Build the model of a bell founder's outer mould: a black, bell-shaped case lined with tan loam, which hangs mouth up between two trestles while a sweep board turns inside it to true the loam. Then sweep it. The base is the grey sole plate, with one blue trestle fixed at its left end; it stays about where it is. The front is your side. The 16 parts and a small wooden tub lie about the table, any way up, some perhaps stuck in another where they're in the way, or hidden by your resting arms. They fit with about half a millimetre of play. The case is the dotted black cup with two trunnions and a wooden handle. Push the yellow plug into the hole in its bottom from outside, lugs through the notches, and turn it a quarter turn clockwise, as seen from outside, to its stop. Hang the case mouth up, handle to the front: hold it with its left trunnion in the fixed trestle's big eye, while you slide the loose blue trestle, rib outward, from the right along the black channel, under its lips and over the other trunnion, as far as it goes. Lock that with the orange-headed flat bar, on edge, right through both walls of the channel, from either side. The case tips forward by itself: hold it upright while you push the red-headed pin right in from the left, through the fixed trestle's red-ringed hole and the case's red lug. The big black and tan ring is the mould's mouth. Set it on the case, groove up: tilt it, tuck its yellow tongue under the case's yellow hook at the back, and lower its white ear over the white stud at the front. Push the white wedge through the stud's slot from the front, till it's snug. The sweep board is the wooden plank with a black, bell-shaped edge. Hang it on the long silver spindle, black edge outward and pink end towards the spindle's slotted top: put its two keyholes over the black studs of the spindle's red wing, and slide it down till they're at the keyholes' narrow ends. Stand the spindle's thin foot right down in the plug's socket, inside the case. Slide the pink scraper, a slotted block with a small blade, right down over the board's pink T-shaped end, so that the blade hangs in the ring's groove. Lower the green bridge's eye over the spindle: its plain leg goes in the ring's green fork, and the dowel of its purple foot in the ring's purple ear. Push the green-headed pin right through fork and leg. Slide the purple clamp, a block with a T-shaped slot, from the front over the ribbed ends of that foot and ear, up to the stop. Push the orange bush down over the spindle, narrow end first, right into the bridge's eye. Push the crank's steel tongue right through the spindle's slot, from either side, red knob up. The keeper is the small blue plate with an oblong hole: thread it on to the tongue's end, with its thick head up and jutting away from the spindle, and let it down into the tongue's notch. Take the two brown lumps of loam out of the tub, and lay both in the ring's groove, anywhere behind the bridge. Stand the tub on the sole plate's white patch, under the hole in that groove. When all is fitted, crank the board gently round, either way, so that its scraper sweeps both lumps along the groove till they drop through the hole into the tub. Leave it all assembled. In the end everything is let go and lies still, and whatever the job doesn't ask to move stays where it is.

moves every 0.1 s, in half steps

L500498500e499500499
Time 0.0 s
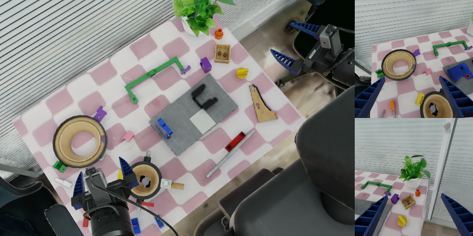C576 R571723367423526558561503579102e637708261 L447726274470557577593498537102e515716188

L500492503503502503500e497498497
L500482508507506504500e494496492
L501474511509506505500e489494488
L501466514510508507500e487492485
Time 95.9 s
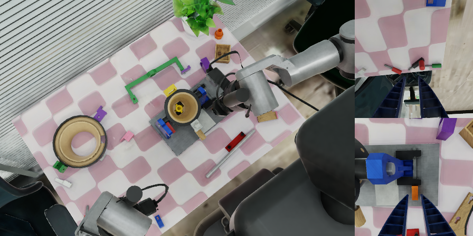C576 R532770331480596518576503565023e605689341 L451755234479597487551499414023e453643196

hold
hold
hold
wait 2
L492506503501490499511
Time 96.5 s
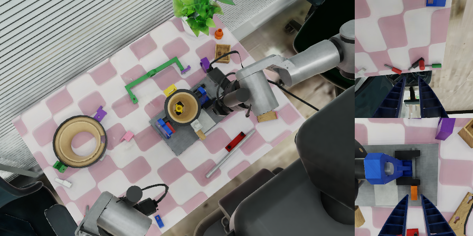C576 R532770331481596518576503565023e605689341 L451755234479597486552499415025e453644196

L483510504504482498511
L466520507508464497507
L455528505511450494500
L444530508512442495500
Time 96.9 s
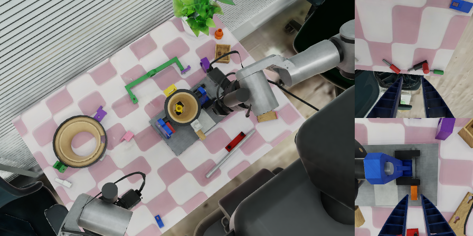C576 R532770331481596518576503565023e605689341 L444759235487598488575502433034e452645197

L444532508511440494500
L444534511512442492500
L442534510514442494500
L445532507512442495500
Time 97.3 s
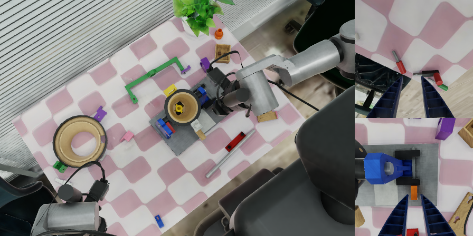C576 R532770331481596518576503565023e605689341 L432766237496600493596502471034e451648199

L448532507511444494500
L462524506507460495500e497532506
L472516504504474498500e500526500
L492508503504486498500
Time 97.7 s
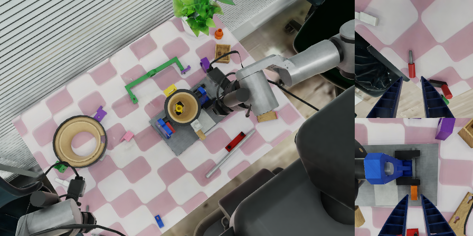C576 R532770331481596518576503565023e605689341 L425770238500600498600500497034e450654201

hold
hold
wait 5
L499520499497498500500
L497540497494498500500
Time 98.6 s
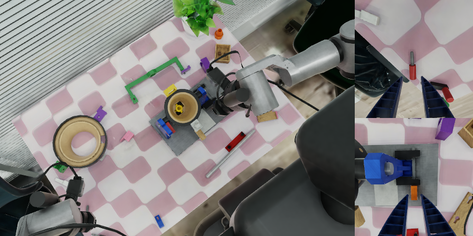C576 R532770331481596518576503565023e605689341 L425773238500600498600500499034e450655202

L498544496
L500536494
L498528493
L498522496
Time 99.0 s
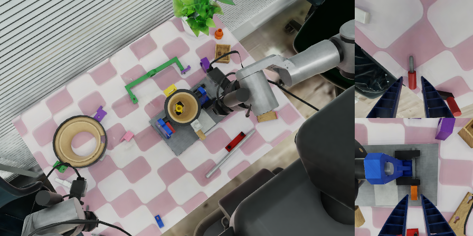C576 R532770331481596518576503565023e605689341 L425779237500600496600500499034e450660204

L499516499
L500512497
L500506497499500501466
L500502497499500501466
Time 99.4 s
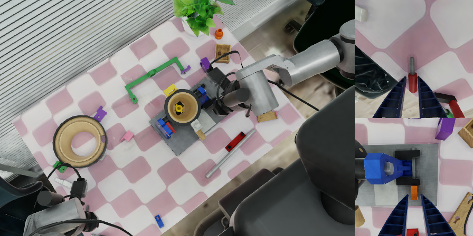C576 R532770331481596518576503565023e605689341 L424781237500600496600500500018e450662205

L501500501500502500480
L500500500500500500486
L500500500500500500486
L500500500500500500486
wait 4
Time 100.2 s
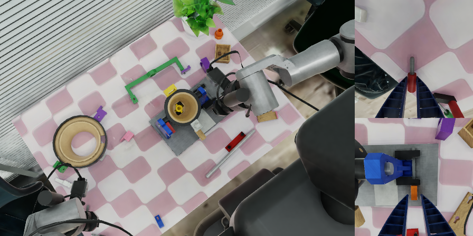C576 R532770331481596518576503565023e606688341 L425781237500600496600500500015e450661205

R499482501496500507513 L500492500
R497464500494498516513 L500484500
R489448479490496534508 L508470510500504500490
R482442457484492548500 L517460520501510499490
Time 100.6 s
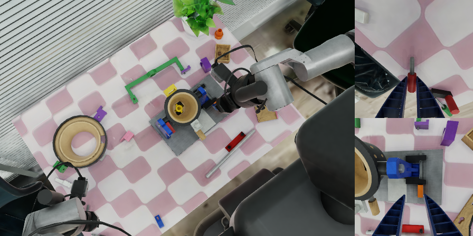C576 R529762329463592512572521566035e616686341 L426777238500600496600500498015e450659204

R475466423480490555500 L541460550504522498490
R465488404480492558500 L562464572506530500490
R477520401477492555500 L579466588508536497490
R483538417478492551500 L581466592507538495490
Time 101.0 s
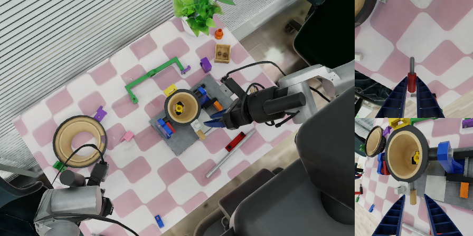C576 R520758312426567497550557566035e633690333 L439770252501600500597499476015e449655206

R502554456483496531500 L581468595507540495490
R505550477488498519500 L583466596508540497490e497522530
R503530497498500509500 L583466594508540497490e498526536
R504514496 L587470595508540497490
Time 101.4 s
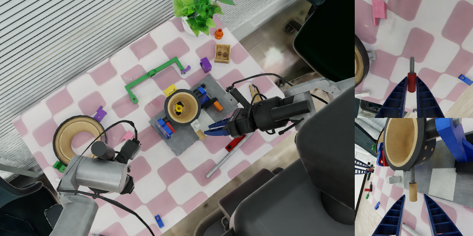C576 R521766308419558492541567562035e638695326 L456763271504600504586498449015e449658213

L585468593507540498490
L584466595508540497490
L574472586507532498490
L567476574504526498490e510528558
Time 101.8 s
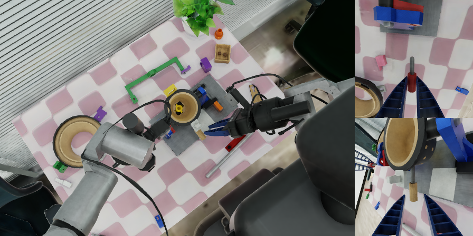C576 R521766307419557492541567562035e638695325 L473758288507600507570499429015e449662226

L545486549503514500490e509526538
L526494528
L509500508
L502500504
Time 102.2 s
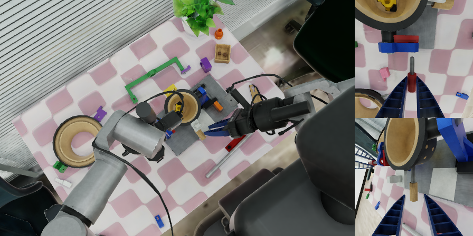C576 R521766307418557492541567562035e638695325 L478756293508599507568500426015e451665231

L496500502
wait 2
R484510499
R467520497
R464522498
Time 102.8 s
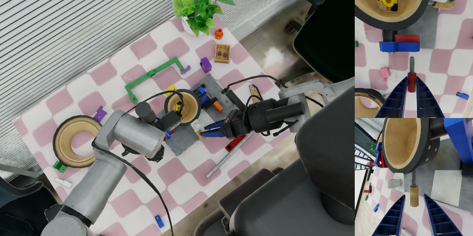C576 R517768307418557492541567562035e635698325 L477756293508599507568500426015e451665231

R470520497
R479518497
R483514498
R489510501
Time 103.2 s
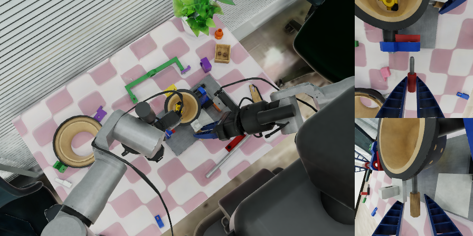C576 R512771306418557492541567562035e630701324 L477756294508599507568500426015e451665231

R492506500
R496504499499500499464
R499502499497500500465
R501502501500500500479
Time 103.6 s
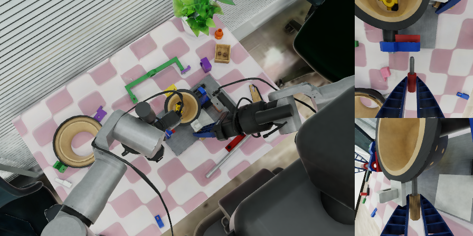C576 R512771306419557492541567562018e629701325 L477756294508599507568500426015e451665231

R501502501500500500483
R500500500500500500483
R500500500500500500483
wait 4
R503496497494500495490
R505490494490500491490
R508482491484500485490
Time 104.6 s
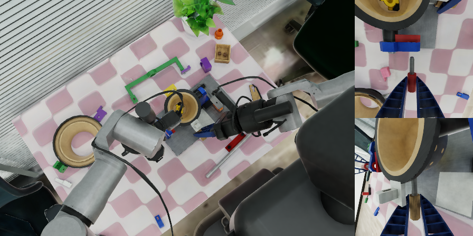C576 R512770306421561489544568558018e628698328 L477756294508599507568500426015e451665231

R509478490478500483490
R510476492478498483490
R508476494481498483490
R506482497487498485490
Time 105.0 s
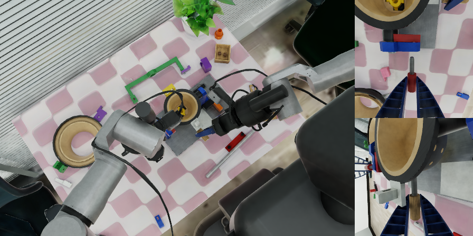C576 R514766304429567479553571547018e623690338 L477756294508599507568500426015e451665231

R503488497492498490490
R501494499
hold
hold
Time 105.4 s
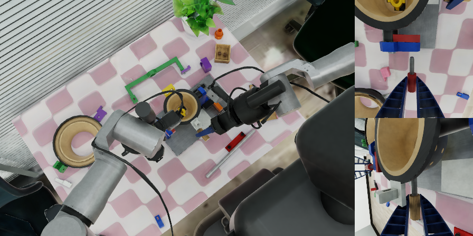C576 R514765304431569477555570546018e621687340 L477756294508599507568500426015e451665231

hold
L506502505503502497490
L512502508505502494490
L509502505
hold
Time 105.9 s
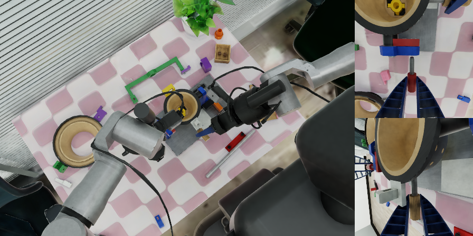C576 R514765304431569477555570546018e621687340 L479757295510599509567500426015e451665231

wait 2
L503500503
L507500504499502501490
L509500505
L506500505
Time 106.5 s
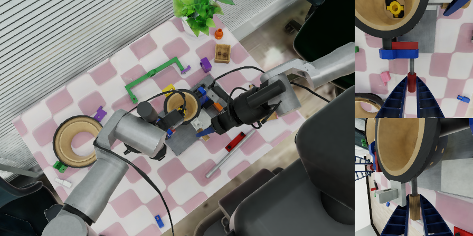C576 R514765304431569477555570546018e621687340 L480757295510599509566500425015e451666232

L506500505
L507498507
L509498508
L510498509
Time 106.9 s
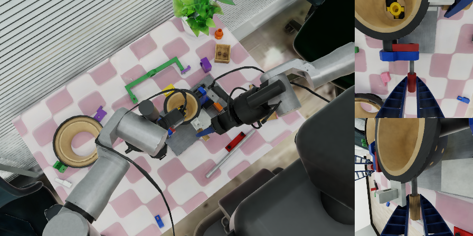C576 R514765304431569477555570546018e621687340 L480757296509599508567500426015e451666233

L509498508
L510498507
L509498508
L510498509
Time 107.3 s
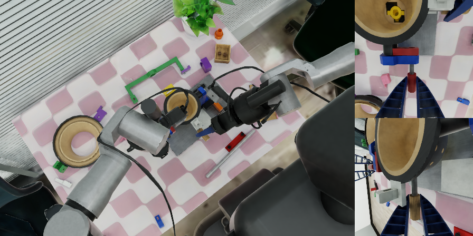C576 R514765304431569477555570546018e621687340 L481757297509599509567500425015e452667234

L509498508
L507498507
L507498507
L509498508
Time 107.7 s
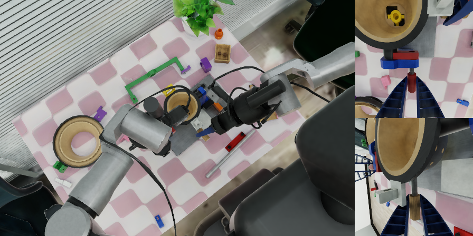C576 R514765304431569477555570546018e621687340 L483757298510599509567500425015e452667235

L509498508
L509498508
L509498508
L507498507
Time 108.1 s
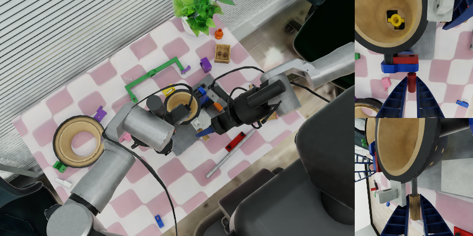C576 R514764304431569477555570546018e621687340 L484757299509599509567500425015e452667236

L507498507
L509498508
L509498508
L509498508
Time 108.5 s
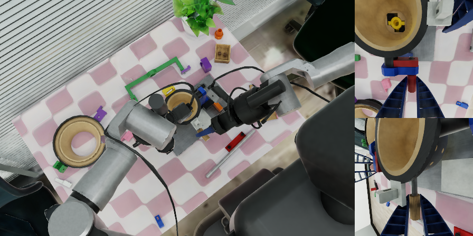C576 R514764304431569477555570546018e621687340 L485757300509599509567500425015e453668237

L507498507
L507498507
L504498504
L504498504
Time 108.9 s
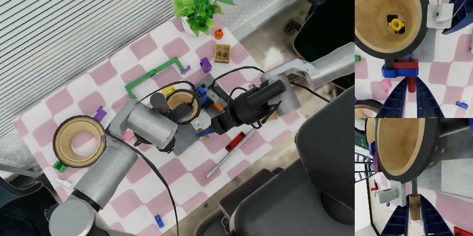C576 R514764304431569477555570546018e621687340 L485757300509599508567500425015e453668238

L504498504
L504498504
L504498504
L504498504
L504498504
L504498504
L504498504501500499514
L504498504501500499509
L503498503501500499506
hold
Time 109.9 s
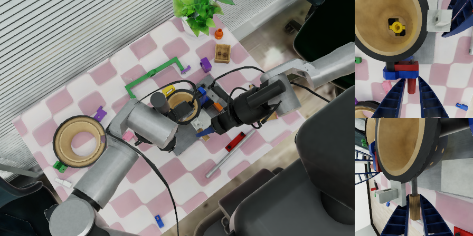C576 R514764304431569477555570546018e621687340 L486757301510599509567500425023e453667238

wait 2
L498492496
L498480496
L493460496
L490446496
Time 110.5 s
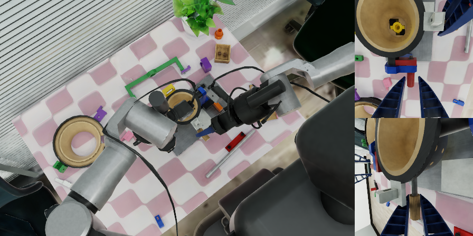C576 R514764304431569477555570546018e621687340 L486751300511599509567500425023e452665237

L493464499
L497488500
hold
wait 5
R500500500500500500514
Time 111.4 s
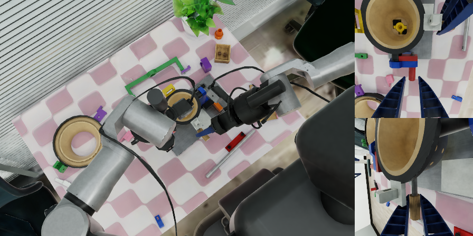C576 R514764304431569477555570546019e621687340 L485748300510599509567500425023e452663236

R500500500500500500512
R500500500500500500509
hold
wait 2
R507494504
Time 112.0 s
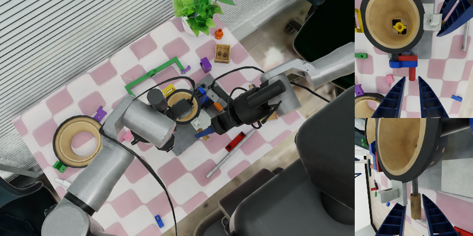C576 R514764303431569477555570546029e621687340 L485748300510599509567500425023e452663236

R516486506
R527472511
R536462514
R523474510
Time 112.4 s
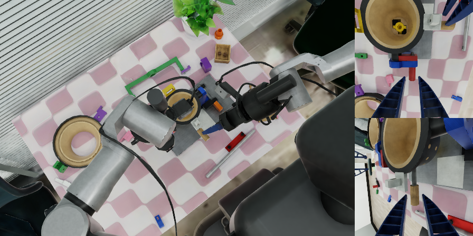C576 R520759305432569477555570546029e626682342 L485748300510599509567500425023e452663236

R506492505
hold
hold
hold
L484504497499498501488
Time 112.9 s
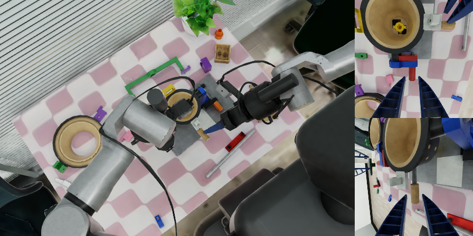C576 R520759305431569476555570546029e626681342 L485748300510599509567500425021e452663236

L470510492499496501488
L434518483496490504493
L411526476493486505500
L395530473493484505500
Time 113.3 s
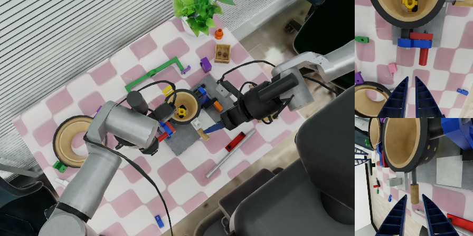C576 R520759305431569477555570546029e626681342 L471752296507600506571500430012e451663232

L392530470493482505500
L388530469495482506500
L389532470495484506500e500522479
L395530470493484505500e502526489
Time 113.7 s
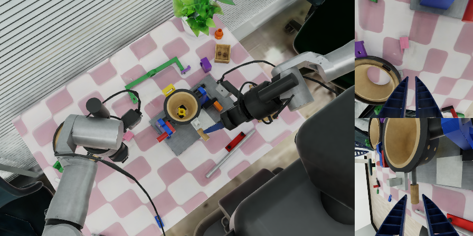C576 R520759305431569477555570546029e626681342 L448758290502600502579500438012e450664228

L401528472494482503500
L428520481496488504500
L454516488497492503500
L481508497
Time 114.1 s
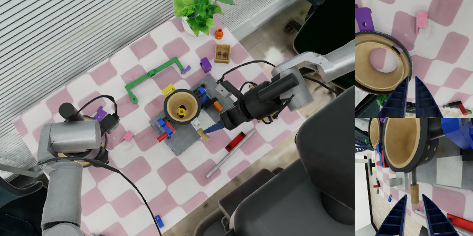C576 R520759306431569477555570546029e626681342 L435761286500600499583500444012e450667228

L493504499
hold
hold
L499522501
L499542501
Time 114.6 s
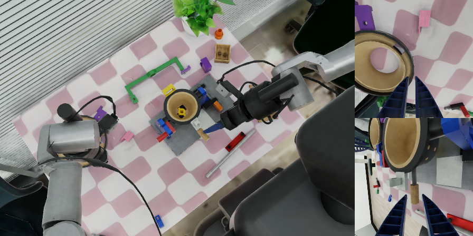C576 R520759306431569477555570546029e626681342 L434764287500600500583500445012e451668229

L501544496
L500538497
L500530500
L501524499
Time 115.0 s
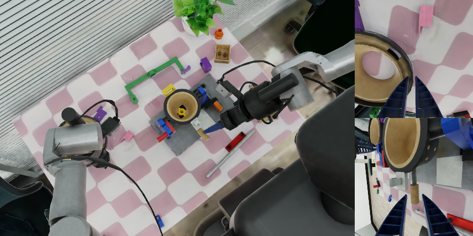C576 R520759306431569477555570546029e626681342 L435771286500600500583500445012e452672230

L500516500
L499512499
L500506500501500501488
L499502499500500500488
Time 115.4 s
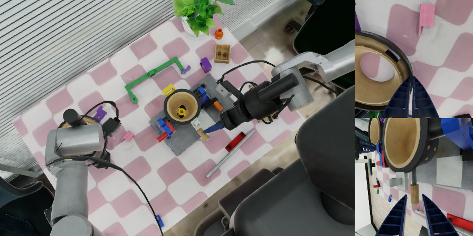C576 R520759306431569477555570546029e626681342 L435772286500600500583500445004e453673231

hold
hold
hold
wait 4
R500482500499502504505 L500494500
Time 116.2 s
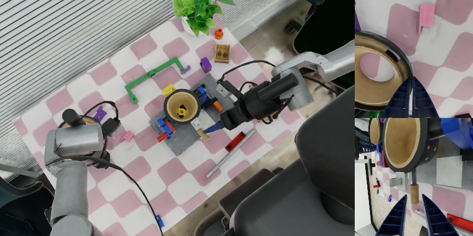C576 R520758306431569477555570545030e627681342 L435772286500600499583500445004e452673231

R500464500499504507505 L500486500
R500428497498506514500 L509466505503502500497
R501402496498508520500 L516450515506504500497
R493392505498510523500 L540434531511512497497
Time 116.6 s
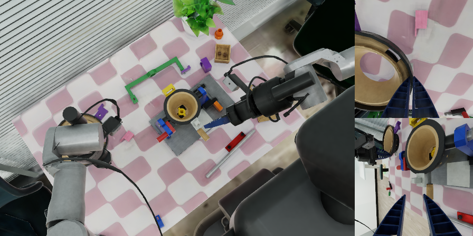C576 R519743307423560480549577542033e634678340 L438765287501600501582500443004e451669228

R485396511497510524500 L559426542517518493497
R462414536498512526500 L573420550519522493497
R445432555498512526500 L578420551519522493497
R433444571498512526500 L581418554521522492497
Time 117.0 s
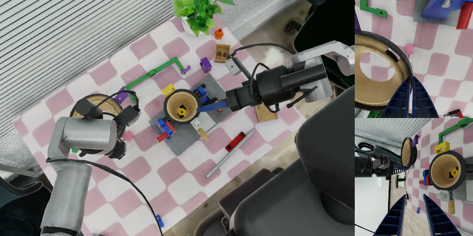C576 R511726315412545486537585537033e637677339 L453750296507599513573503432004e449663225

R426448579497512524500 L579418553521522492497e498490493
R426452576497512524500 L581418554521524492497e499494499
R431454570497512524500 L583420554521524492497
R453470546498508517500 L580422551521522492497
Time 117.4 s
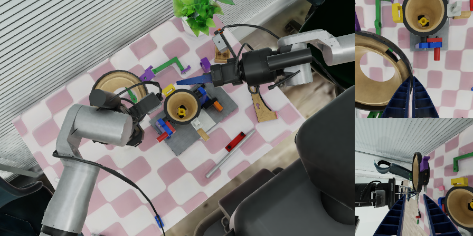C576 R497716330405529493525591532033e631680341 L469734306516596524561509422004e449661225

R472482528499504510500 L576422550519522493497
R486492512 L557442538515516495497
R496500502 L541460526511512497497
R498502496 L519480512506506500497
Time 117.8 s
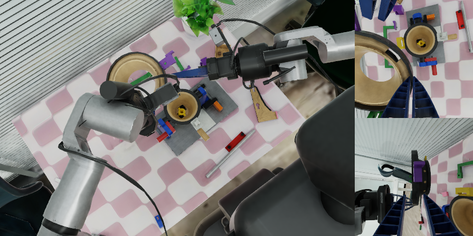C576 R494714333404526494523592532033e629681341 L479725312522593530554514417004e449659227

R498502496 L509490508
R498502496 L502496504e500510500
R498502496 L503496503e500510500
R500502497 L503496503
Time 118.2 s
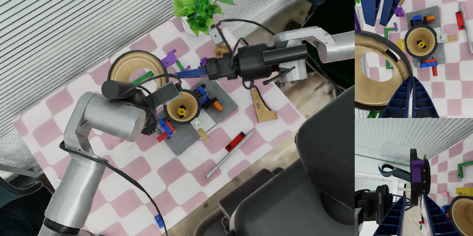C576 R494714333404526494523592532033e629681341 L479724313522593531553515417004e449660228

R500502497 L503496503
R500502497 L503498503
R500502497 L503498503
R500502497 L503498503
R500502497 L503496503
L503496503
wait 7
R484504499
R469508499
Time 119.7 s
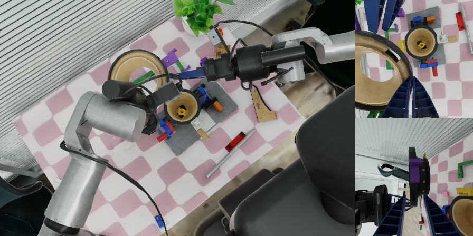C576 R492715332404526494523592531033e627682341 L480724313522592531553515417004e449660228

R469506499
R476504500
R480504501
R480504501
